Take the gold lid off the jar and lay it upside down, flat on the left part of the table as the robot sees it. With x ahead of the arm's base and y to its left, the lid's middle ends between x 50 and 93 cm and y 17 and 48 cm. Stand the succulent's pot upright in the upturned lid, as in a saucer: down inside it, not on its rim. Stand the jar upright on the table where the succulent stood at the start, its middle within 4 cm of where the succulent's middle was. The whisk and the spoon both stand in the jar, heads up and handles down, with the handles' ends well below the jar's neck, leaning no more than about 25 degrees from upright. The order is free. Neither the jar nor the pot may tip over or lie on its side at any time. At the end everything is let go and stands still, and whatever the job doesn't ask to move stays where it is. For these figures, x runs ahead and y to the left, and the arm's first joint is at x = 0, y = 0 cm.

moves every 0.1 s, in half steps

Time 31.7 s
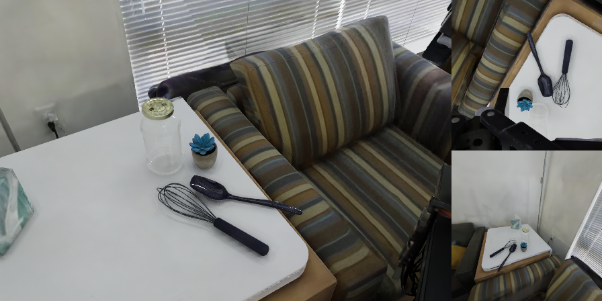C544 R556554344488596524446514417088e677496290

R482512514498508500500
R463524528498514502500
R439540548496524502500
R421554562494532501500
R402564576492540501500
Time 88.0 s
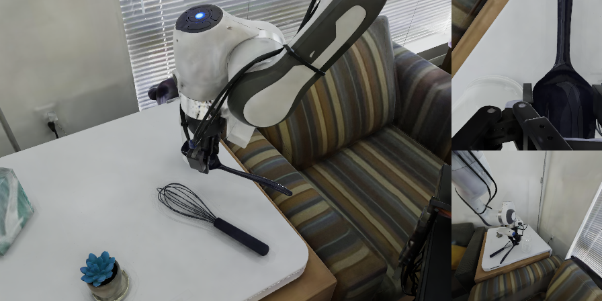C544 R491650399501598520461518410053e583517365

R524316504572554526490
R528320505569554533490
R529324509566552539490
R531328515564550545490e546406382
R534332522564550547490e547422396
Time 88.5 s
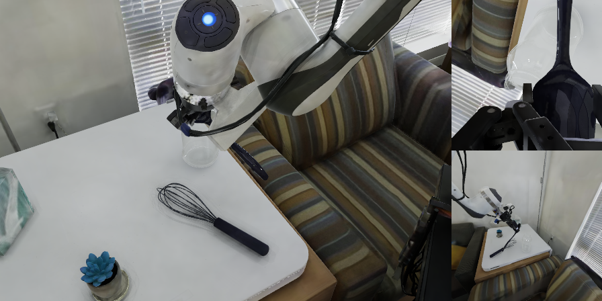C544 R487619403491578562428538442053e584499343

R532334523563546553490
R528338523563542555490
R523344529562536559490
R521350534560532560490
R517372546556524560490
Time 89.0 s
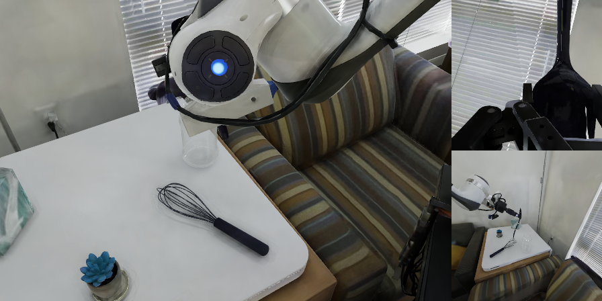C544 R484589409486541590406522475053e588492332

R514392556551518555490
R513430566540514544490
R511462573531510533490
R509496567518508518490
R504518561509506507490
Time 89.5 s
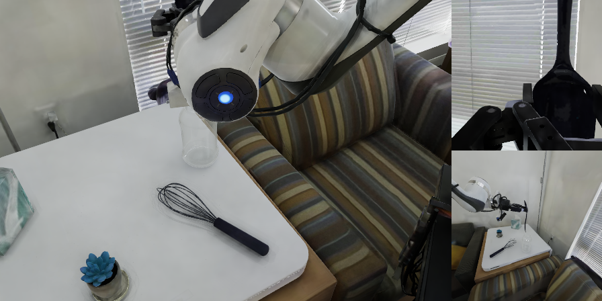C544 R484577420484515597401500483053e586493331

R504520541504504500490
R505514525
R509508515
R511504509
R513502509
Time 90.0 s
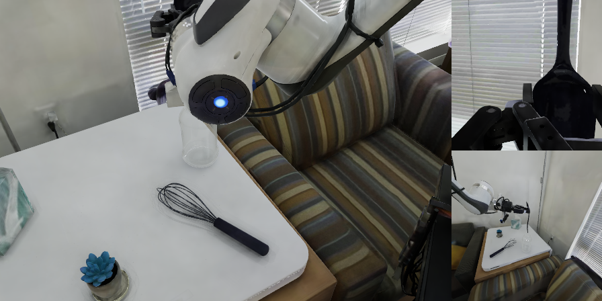C544 R483579423484514598401499484053e583496333

R513504509
R512504505
R508504501
R504502496
R503502494
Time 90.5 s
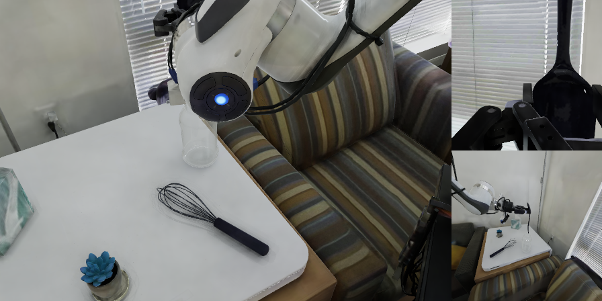C544 R484579425485514598401499485053e583496333

R503500494
R504500496
R504500498
R506500501
R504500500
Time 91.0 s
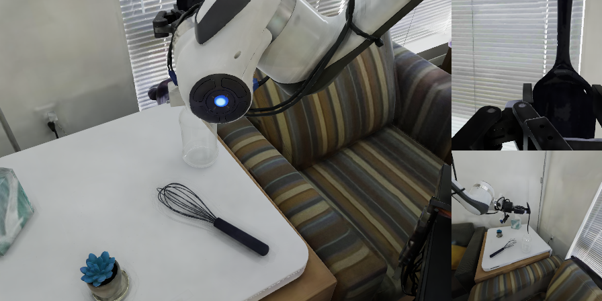C544 R484580424485514598401501485053e583496333

hold
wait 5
R504514500493502507490
R506530503487502513490
R505552509482500514490
R502570516480500514490
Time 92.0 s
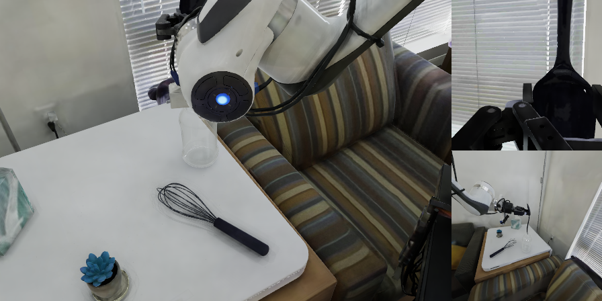C544 R485583425485518597401497486053e583496334

R502582522481500512490
R500590524481500512490
R494592519481500512490
R488590517483500510490
R482584514487500511490
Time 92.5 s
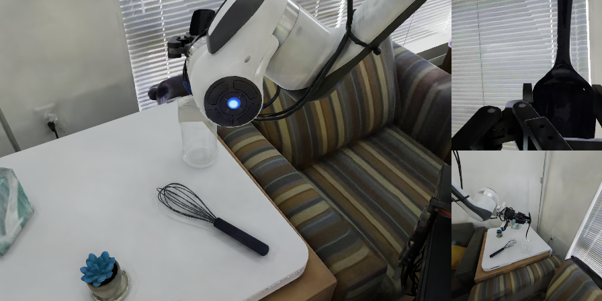C544 R488597428486527595401492487053e581499338

R479582512489500509490
R477580508491498509490
R477580506493498509490
R477580506495498508490
R475580505495496508490
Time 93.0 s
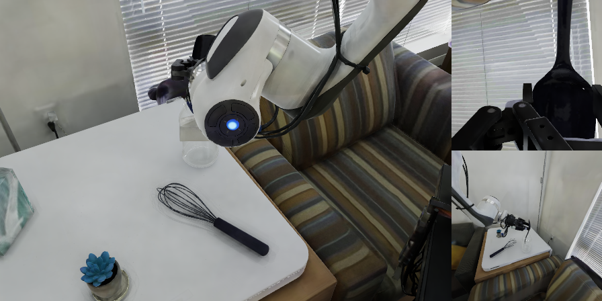C544 R489610427486531594401490489053e576504340

R475580507497496508490
R475578507497496508490
R475572507497496508490
R475566507497496508490e475548530
R475546509497496508490e483536526
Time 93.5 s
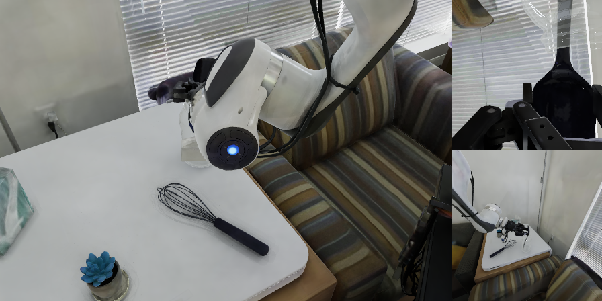C544 R488622426486534593401490488053e572510342

R477528512499498508490
R480514514501498506490
R481508510501498506490
R481508508503498506490
R483508508501498506490
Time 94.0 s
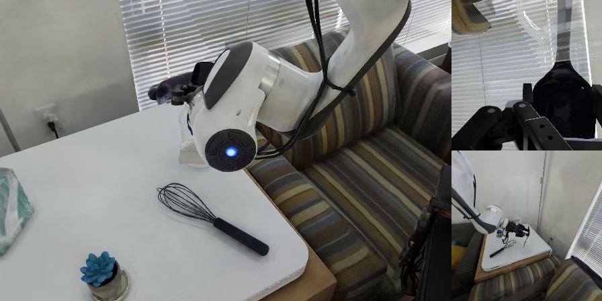C544 R487623427485534593401488488053e572512344

R485508507
R491508507
R494506503
hold
hold
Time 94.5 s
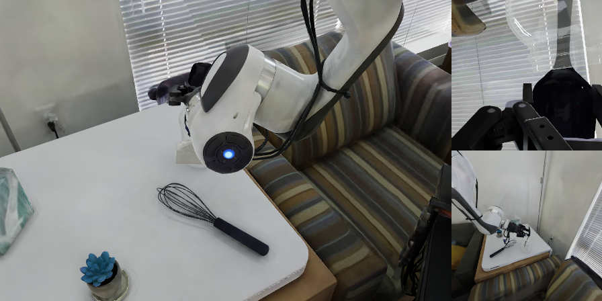C544 R485624428484533593402486488053e571513345

hold
hold
hold
R502500498500500500536
R502500498500500500536
R502500498500500500536
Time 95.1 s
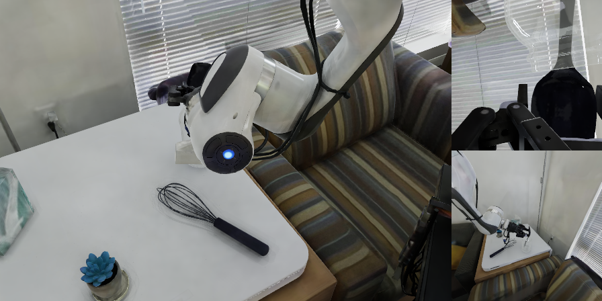C544 R485624428484533593402486488064e571513345

R502500498500500500529
R505494486493498491520
R509488473486498484511
R514476447471494471500
R522460426456490457500
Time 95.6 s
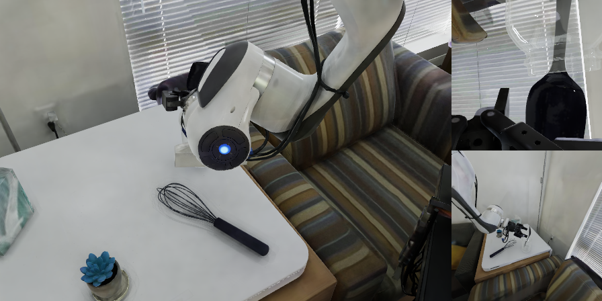C544 R484625424485541590401492487088e572511345

R524448408447486450500
R526442400441480448500
R517456395439476447500
R505476394437472449500
R489500396435468451500
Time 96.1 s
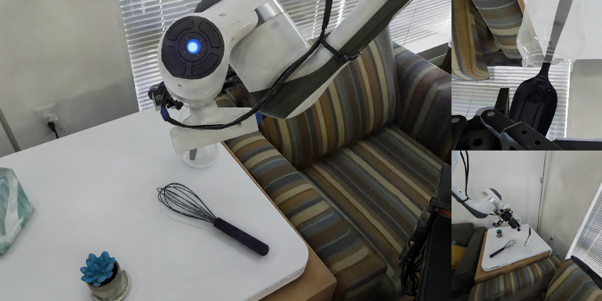C544 R485618406495574567405517475088e581502345

R470520398434466453500
R459534409432464457500
R456544417432464459500
R461562428429462463485
R466576436429462467485
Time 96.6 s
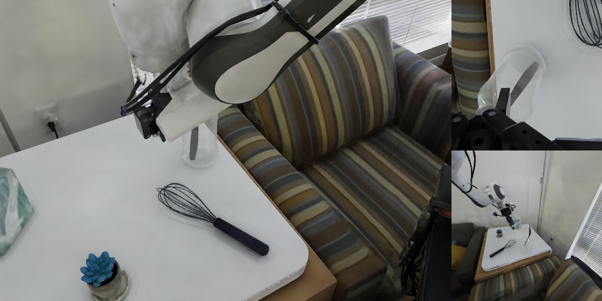C544 R480623389507595532419524447082e580507351

R481590452429462471486
R492600461426462472500
R497596468432466479500
R497586472437470483500
R495566475451478489500
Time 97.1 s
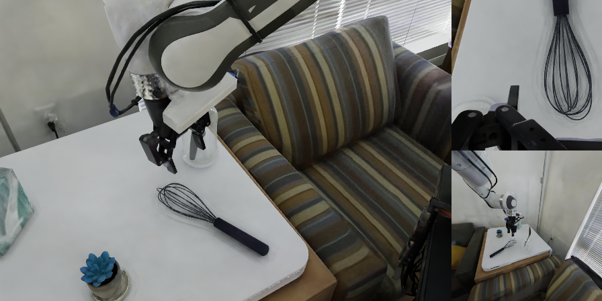C544 R482640385519598496435510425073e576523363

R491546475461482492500
R488522477474488495500
R486506478482492498500
R488496479488494499500
R492490481492496497500
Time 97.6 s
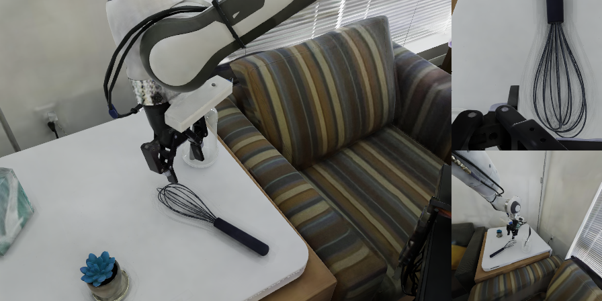C544 R481645384521597486439502421073e574532367

R494490483492496497500
R496492483494496497500
R495496487
R497500490
R497502494
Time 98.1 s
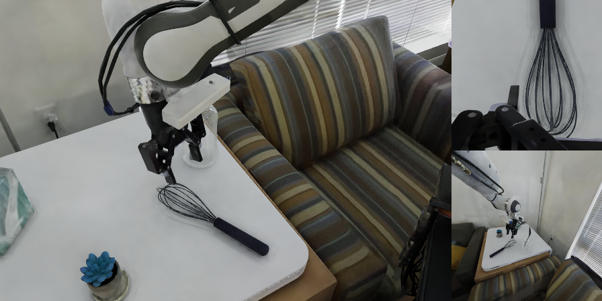C544 R480644381522596483440500420073e573532366

hold
R502502504
R503500506
R503500506
R502500504
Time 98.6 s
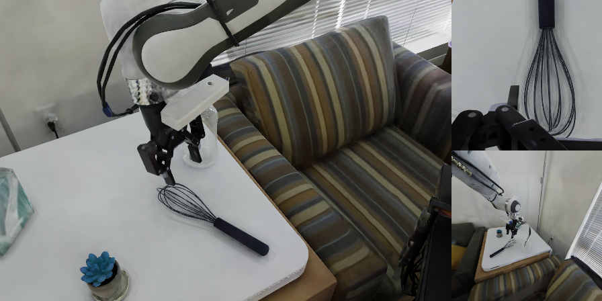C544 R480644382522596483440500420073e573533366

hold
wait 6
R506516499
R511534495500498500500
R515562490
R518586486500496502500
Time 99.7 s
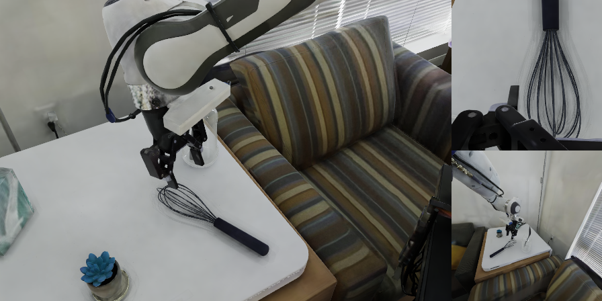C544 R482648381523596483440501420073e572534366

R518596484
R518594486
R517586488
R515578488
R511566489
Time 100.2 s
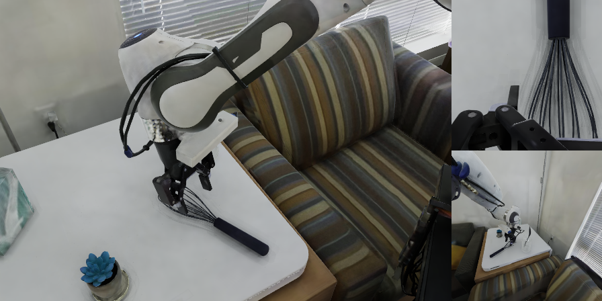C544 R485664379524596482441500419073e572540368

R509556491e494518499
R505538494e494510497
R501522494
R499510492
R497504492
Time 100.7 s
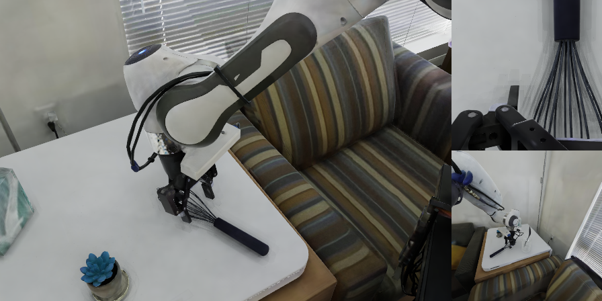C544 R486669378523596484442501419073e571542367

R499504494
R501504494
R502504496500500500460
R504502498500500500460
R504500500500500500460
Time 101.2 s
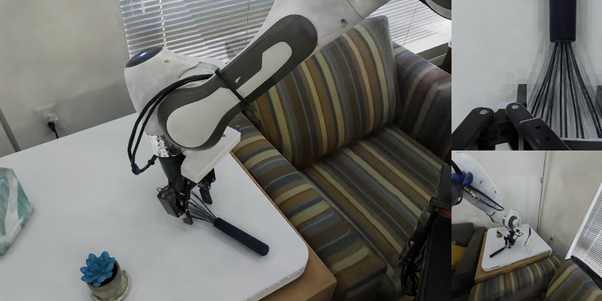C544 R486670377523596484442500419056e571542367

R502500502500500500460
R502498502500500500460
R502498502500500500460
R502498502500500500460
R502498502500500500460
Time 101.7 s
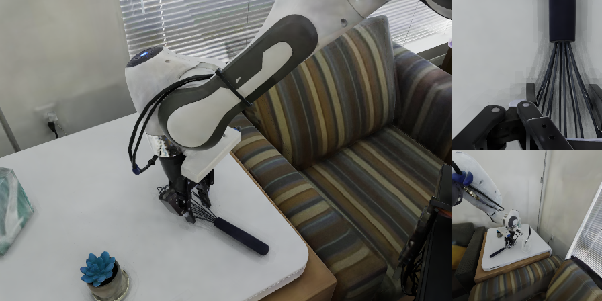C544 R486670378522596484442500419048e571542367

hold
hold
hold
hold
R500474498
R500450498
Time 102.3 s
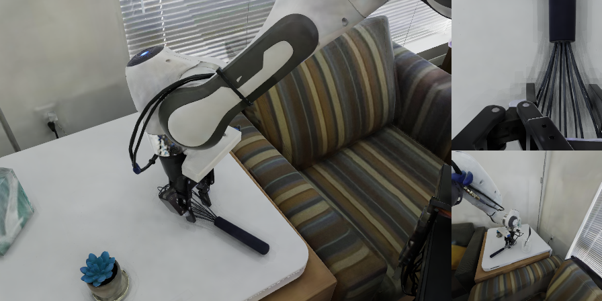C544 R486669378522596484442500419048e571540367

R499404508514506501490
R502368516528510503490
R505344527549518509490
R509336533563524513490
R516338536573528518490
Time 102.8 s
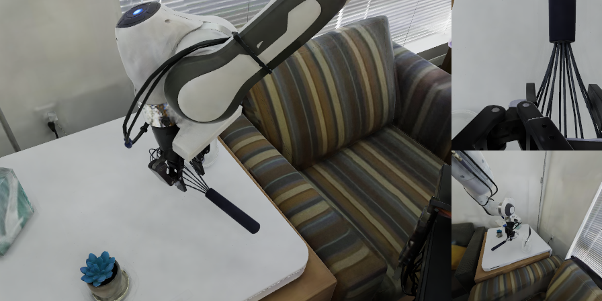C544 R483647383515599505434513426048e576523362

R522342540576530520490
R522344542576532526490
R520344544575532530490e541380380
R517344546573530534490e544398386
R513344546573528538490
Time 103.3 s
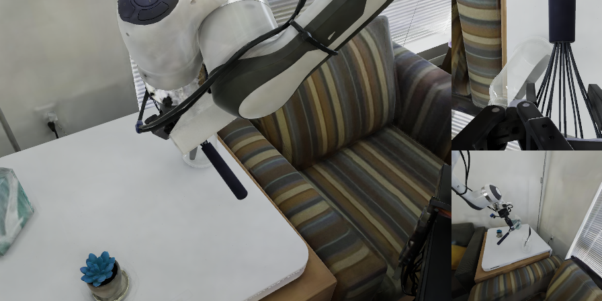C544 R484619392504587550418531452048e582501345

R509346545570526541490
R507350547568524543490
R508356557568522545490
R506360563566520545490
R503382573562516545490
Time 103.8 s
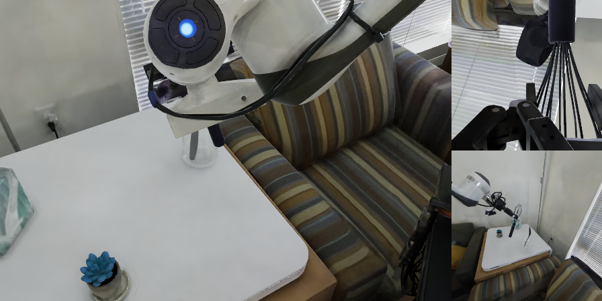C544 R484593403492556583405522476048e588492334

R500400580558514544490
R497436584545510535490
R494464582533508528490
R487492569520504516490
R482512558513504507490
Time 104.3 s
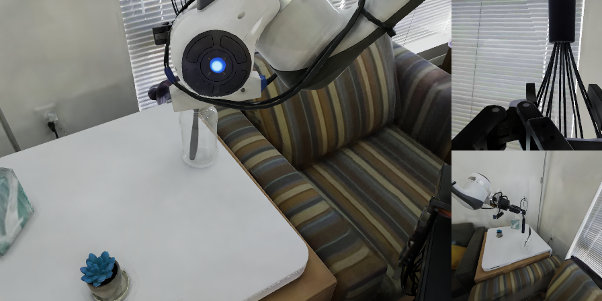C544 R486583417487532594401507484048e588492333

R478514538508502503490
R473508523
R472502513
R475498511
R475496509
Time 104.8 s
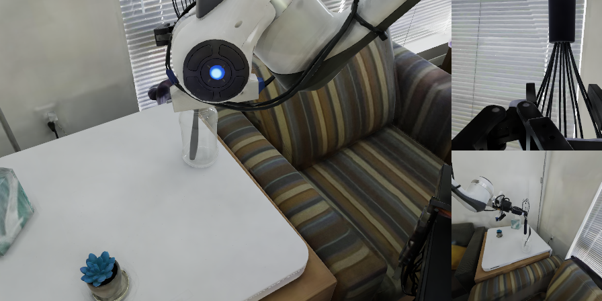C544 R485584420487531594401506485048e586494334

R479498508
R485500507
R492502503
hold
hold
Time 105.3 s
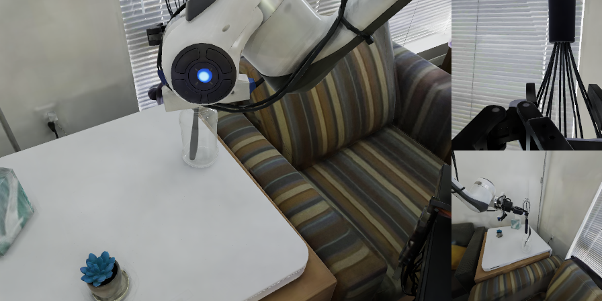C544 R482585421488529595401506485048e584496335

R504496498
R504496498
R504496498
R504496498
R504496498
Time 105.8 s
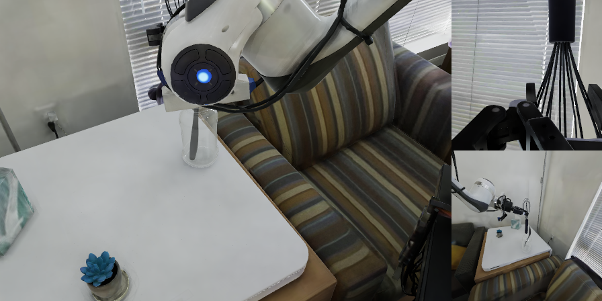C544 R482585421488529595401507485048e584496335

R504496498
R504496498
R504496498
R504498498
R504500498
R504502498
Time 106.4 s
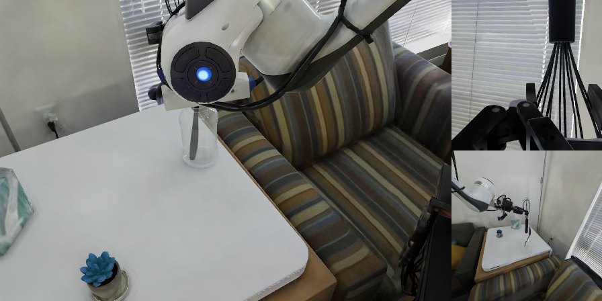C544 R482584421488529595401507485048e584496335

R506502499
R506502499
R502518502
R497534506502500498490
R493558507500500496490
R485578510501500492490
R479590512501500490490
R472594513503500490490
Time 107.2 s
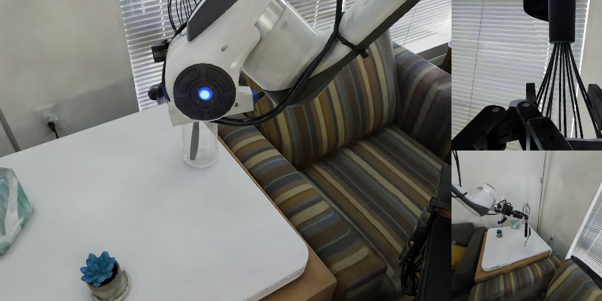C544 R483594421490531594402512485048e581499336

R472592515505500492490
R472590513505500494490
R478584514
R483580512
R485576512505498507490
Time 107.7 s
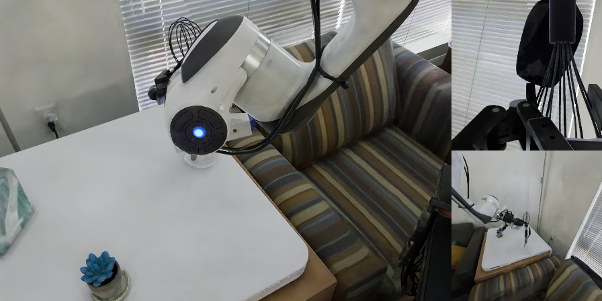C544 R483609422492532594403517486048e574507339

R489574511507498511490
R491574509507500511490
R491576507507500511490
R489570507505498511490
R487564507505498511490
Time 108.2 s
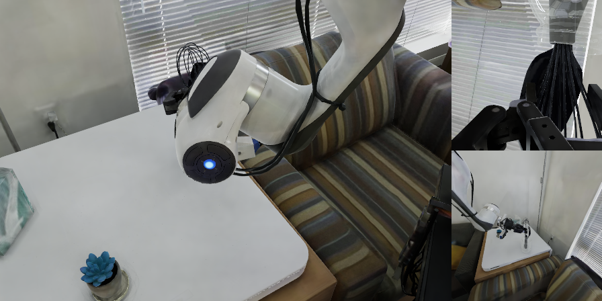C544 R486621422491531595402515486048e570512340

R485544509505498511490
R481528508505498509490
R479516508505498509490
R479510506505498509490
R481510506503500506490
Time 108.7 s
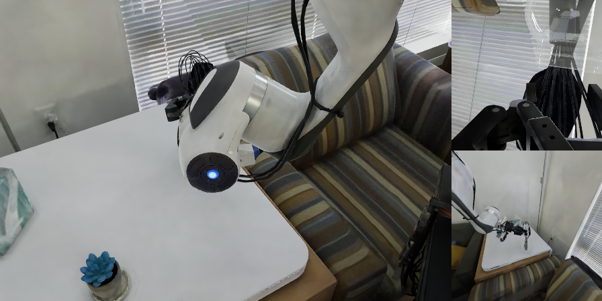C544 R486624423490530595402513486048e568515340

R481510504503500506490
R485512505504500504490
R490510503
R494508503
hold
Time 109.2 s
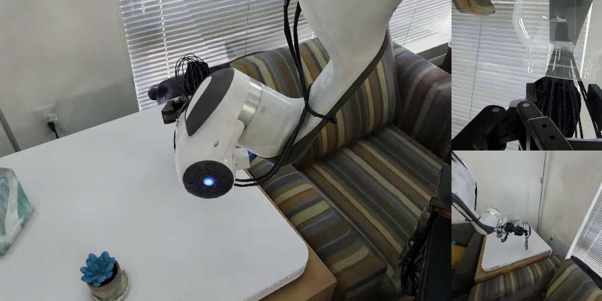C544 R484626423490528596402512486048e566517341

hold
hold
hold
hold
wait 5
R502498498498500500540
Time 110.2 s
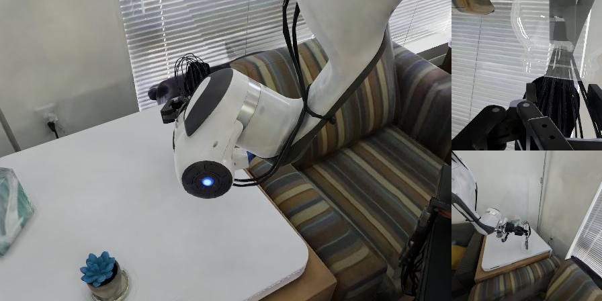C544 R483626424490527596402511486048e566518341

R502498496498500500540
R502498498498500500540
R502498498498500500534
R504490476498500500525
R508482457498500500516
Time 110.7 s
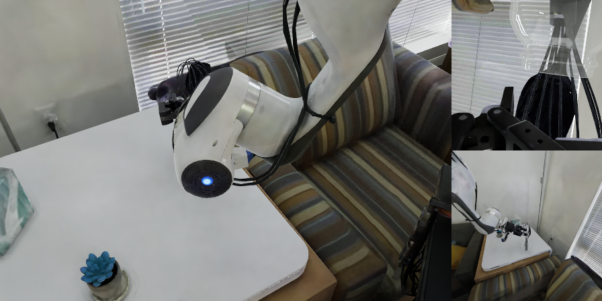C544 R483625423489527596402511486085e566517340

R515466417498500500507
R522454384
R529446372
R533442373
R536452401
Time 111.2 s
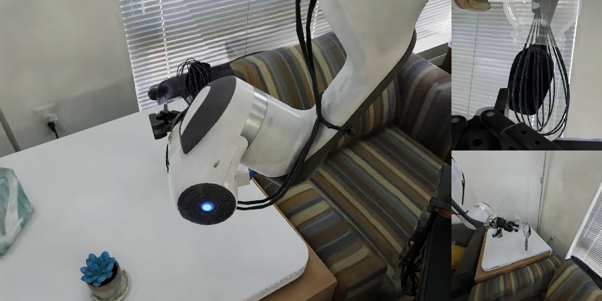C544 R482618404487528595402510484088e569510333

R536462427
R534478461
R530488483
R525496493
R523498494
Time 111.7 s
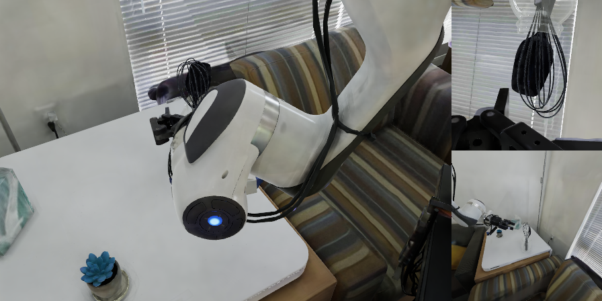C544 R484614398487528595402510484088e572506329

R521498496
R515498495
R509496495
R504498496
hold
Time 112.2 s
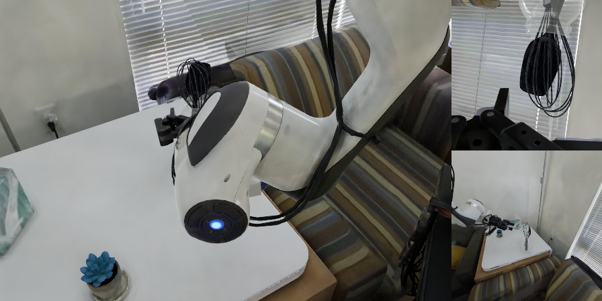C544 R487614397489528595402511486088e572505329

hold
hold
hold
hold
hold
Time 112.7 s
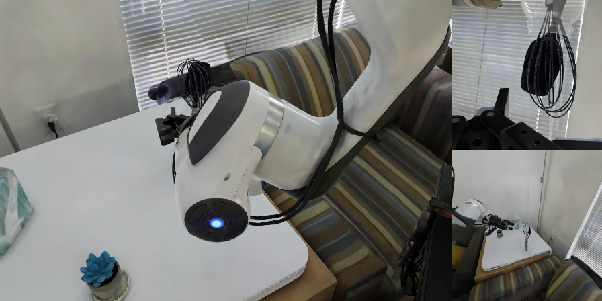C544 R487614397490528595402511486088e572505329

hold
hold
hold
hold
hold
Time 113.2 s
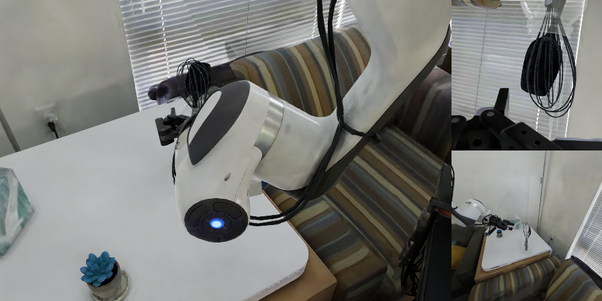C544 R487614397490528595402511486088e572505329

hold
hold
hold
hold
hold
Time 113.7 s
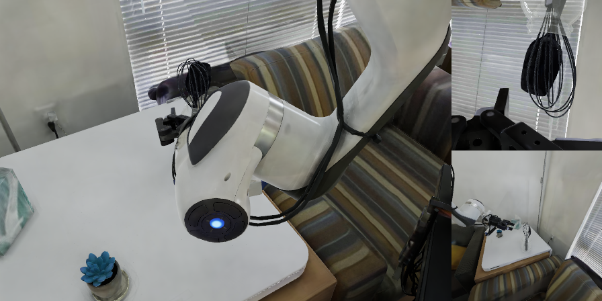C544 R487614397490528595402511486088e572505329

done
